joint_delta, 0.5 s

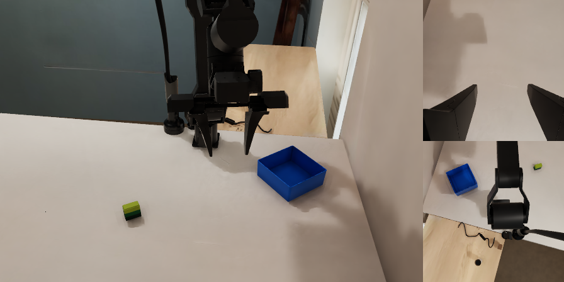R joints 14 74 72 -58 2 3, 304 69 204, 50 8 -86, 19 -98 1, 53. Camera 823 89 581, -82 -7 -57, -9 100 0

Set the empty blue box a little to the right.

R709563429404488522487
